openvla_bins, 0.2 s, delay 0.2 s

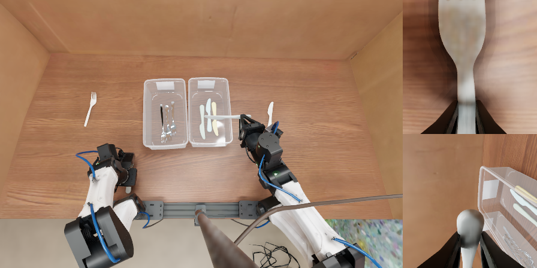R 149 -54 740, -26 -77 58, -3 61 79, 20. L -303 191 856, -4 34 94, 100 3 3, 17. Camera 899, 4 -32 -95

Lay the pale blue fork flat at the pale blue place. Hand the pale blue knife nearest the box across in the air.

126 130 127 130 123 129 0 128 128 128 128 128 128 0
